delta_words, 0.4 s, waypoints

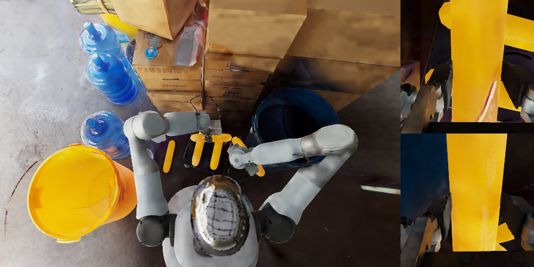R 252 1149 240, 30 93 22, -75 37 -54, 47. L 56 1248 377, 21 98 0, -1 1 -100, 46. Camera 1565, -1 95 31, 100 1 0

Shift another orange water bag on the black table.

R right 0 close 45 L left 4 down 21 away 13 cw 13 tipleft 2 close 46
